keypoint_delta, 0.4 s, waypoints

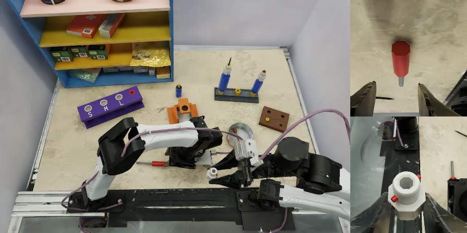R 100 646 183, -99 16 -3, -3 0 100, 28. L -22 892 310, -26 97 2, -3 1 -100, 37. Camera 949, 0 87 49, 100 0 0

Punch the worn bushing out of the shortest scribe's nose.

R500500500499500528501500472 L496503499481493494482494503
